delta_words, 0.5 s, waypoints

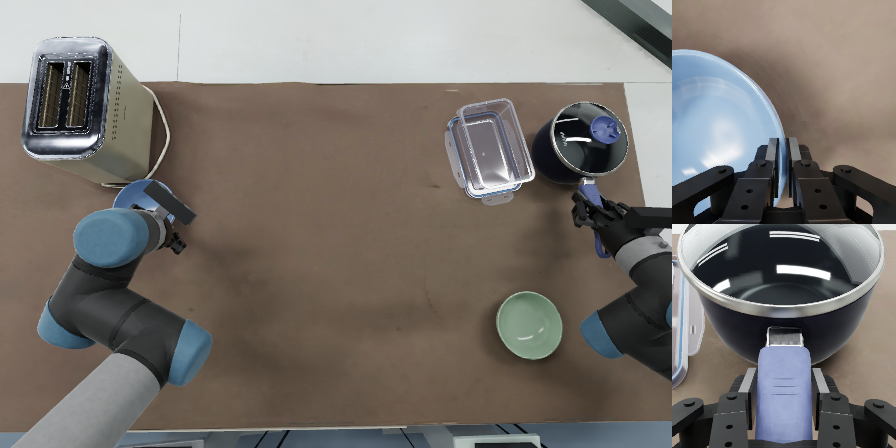R 549 673 176, 2 64 77, 100 0 -3, 31. L -354 704 116, -23 95 20, 73 31 -62, 5. Camera 757, 2 98 18, 100 -2 0

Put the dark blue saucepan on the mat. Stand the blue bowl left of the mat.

R up 64 tipaway 4 close 31 L up 29 near 1 tipaway 0 close 5
